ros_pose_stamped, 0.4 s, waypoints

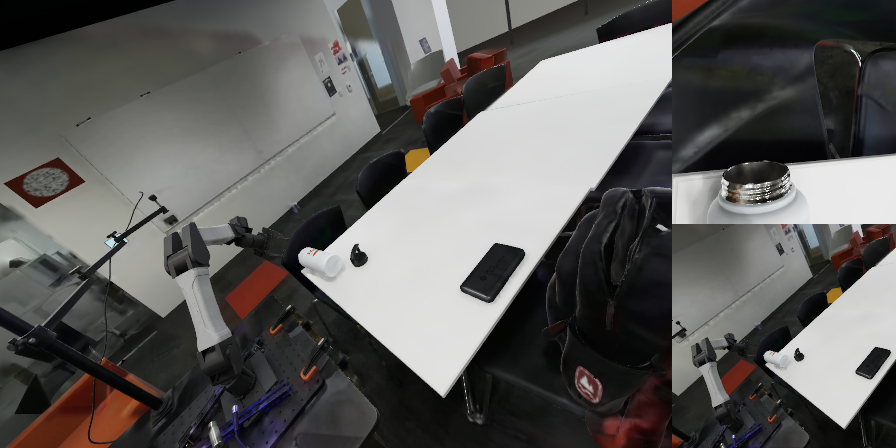R 367 389 158, 58 25 -77, 80 1 60, 74. Camera 190 -600 618, 37 81 -45, 68 -57 -47
pose: {position: {x: 0.3667, y: 0.3891, z: 0.1582}, orientation: {x: 0.633, y: 0.697, z: 0.306, w: 0.138}}
gripper: {position: 0.0738}

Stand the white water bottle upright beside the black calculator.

pose: {position: {x: 0.3584, y: 0.4010, z: 0.1254}, orientation: {x: 0.636, y: 0.679, z: 0.281, w: 0.237}}
gripper: {position: 0.0735}
